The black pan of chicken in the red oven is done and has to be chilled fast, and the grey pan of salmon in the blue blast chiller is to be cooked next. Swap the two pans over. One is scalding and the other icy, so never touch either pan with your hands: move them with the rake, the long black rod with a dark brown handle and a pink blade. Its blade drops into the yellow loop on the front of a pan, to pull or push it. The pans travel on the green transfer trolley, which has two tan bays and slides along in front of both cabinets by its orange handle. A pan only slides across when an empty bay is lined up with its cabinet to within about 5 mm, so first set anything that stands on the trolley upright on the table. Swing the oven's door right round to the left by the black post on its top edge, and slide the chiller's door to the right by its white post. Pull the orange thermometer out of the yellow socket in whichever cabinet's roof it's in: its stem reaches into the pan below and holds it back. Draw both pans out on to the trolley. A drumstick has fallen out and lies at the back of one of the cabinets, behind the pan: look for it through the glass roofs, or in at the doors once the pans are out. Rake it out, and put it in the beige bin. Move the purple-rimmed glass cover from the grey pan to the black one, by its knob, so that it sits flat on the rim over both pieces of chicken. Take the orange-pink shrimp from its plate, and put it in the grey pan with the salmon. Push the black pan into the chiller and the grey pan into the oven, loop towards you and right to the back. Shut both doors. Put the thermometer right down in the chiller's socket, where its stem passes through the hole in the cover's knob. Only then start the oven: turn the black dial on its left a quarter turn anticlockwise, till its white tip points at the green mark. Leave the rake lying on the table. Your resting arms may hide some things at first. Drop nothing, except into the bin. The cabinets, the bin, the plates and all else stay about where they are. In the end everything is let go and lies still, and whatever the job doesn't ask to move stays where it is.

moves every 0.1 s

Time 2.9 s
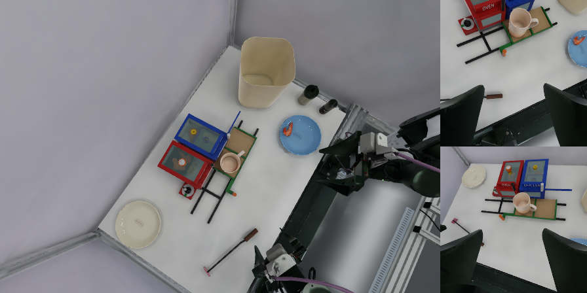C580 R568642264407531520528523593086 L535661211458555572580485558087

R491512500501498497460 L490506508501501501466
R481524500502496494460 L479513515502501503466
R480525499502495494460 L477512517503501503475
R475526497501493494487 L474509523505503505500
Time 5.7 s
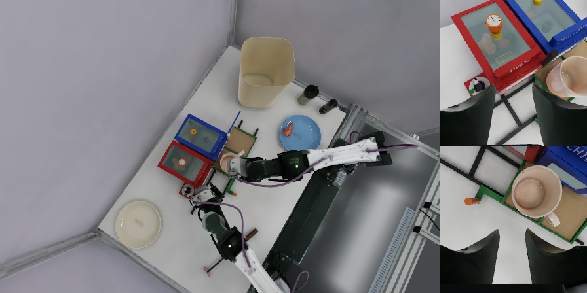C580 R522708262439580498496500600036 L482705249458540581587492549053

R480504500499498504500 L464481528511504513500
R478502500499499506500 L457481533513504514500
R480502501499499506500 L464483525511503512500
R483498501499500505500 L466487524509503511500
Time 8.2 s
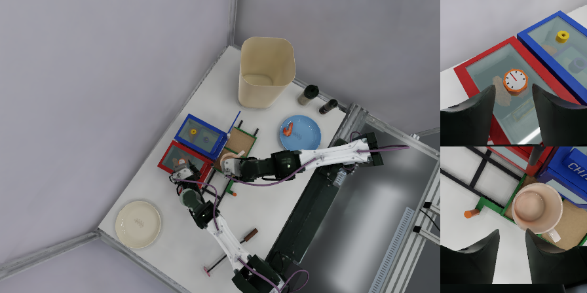C580 R516710262436576496494501600036 L459713271457524587590498544053

R501501500 L497490503502500503500
L498494501
L499498500
hold
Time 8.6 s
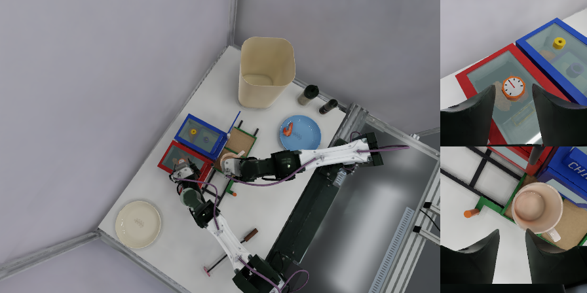C580 R516710262436577496494500600036 L459711273457522588590499544053

hold
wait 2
R493511500
R487519500
R485520500
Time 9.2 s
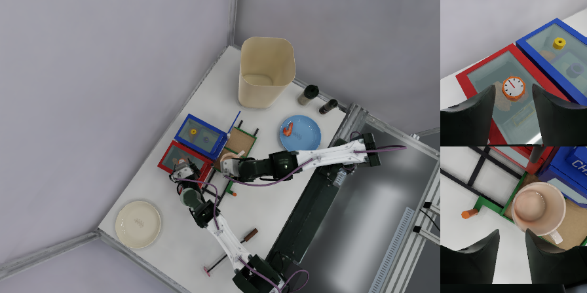C580 R515714262438578496494500600036 L459711273457521588590499544053

R484519500499500502500
R484512500499500504500
R483507500499500505500
R485508500499500504500
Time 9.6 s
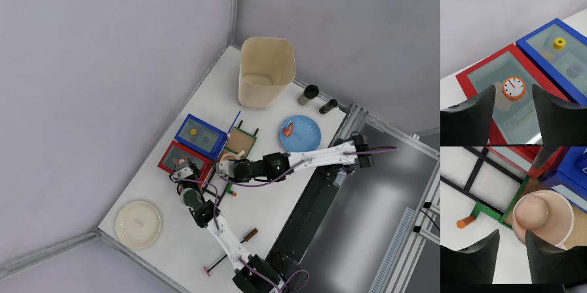C580 R512719262438578496494500600036 L459711273457521588590499544053

R489508501499500503500
R490506501499500503500
R490503501499500503500
R490504501499500503500
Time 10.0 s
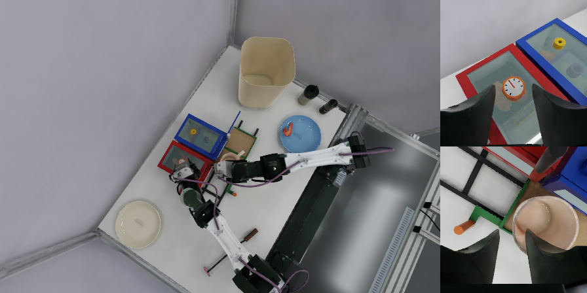C580 R510721262437578496494500600036 L459711273457521588590499544053

R490507502
R489506502
R490502502499500503500
R492498502499500503500
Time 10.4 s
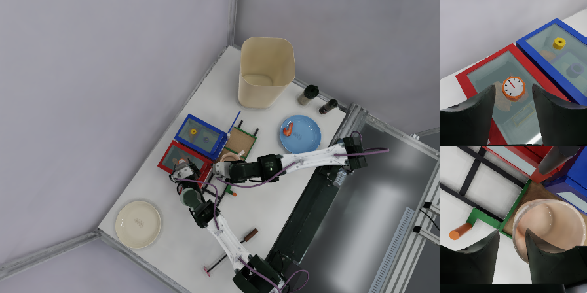C580 R509724262438578496494500600036 L459711273457521588590499544053

R493495502499500504500
R493494502499500504500
R493494502499500504500
R494494502499500503500
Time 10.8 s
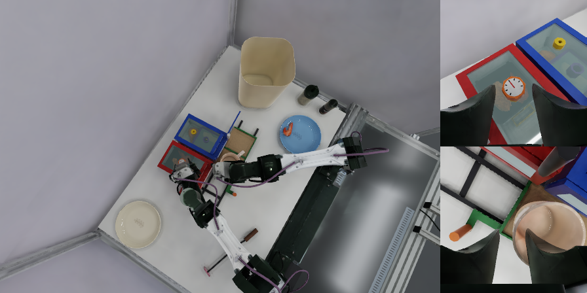C580 R509724262437578496494500600036 L459711273457521588590499544053

R495495502
R497496501
R498496500
R499497498
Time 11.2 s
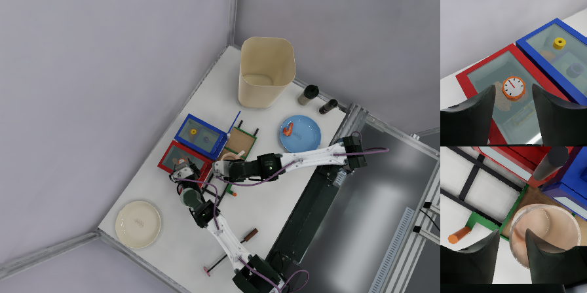C580 R508724262436577497495500600036 L459711273457521588590499544053

R499498498
R500498499
R500498499
R500498499
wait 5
